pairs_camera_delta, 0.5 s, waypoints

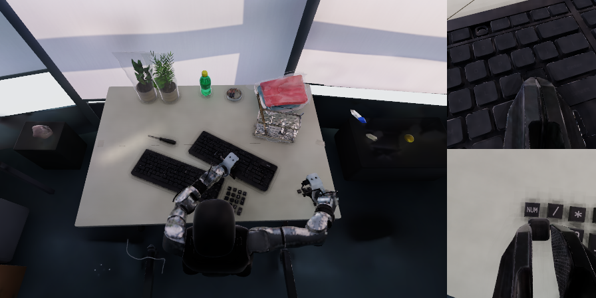R 372 190 1110, -20 -1 98, 93 -31 19, 14. L 62 72 1213, 58 -23 78, 69 65 -32, 0. Camera 1129, 1 -46 -89

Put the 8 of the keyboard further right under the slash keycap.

R: position x=+15 y=+3 z=-5 rotation rx=+1.1 ry=+2.8 rz=+5.2 grip=-14 | L: position x=-14 y=+21 z=+17 rotation rx=-3.9 ry=-3.0 rz=+0.4
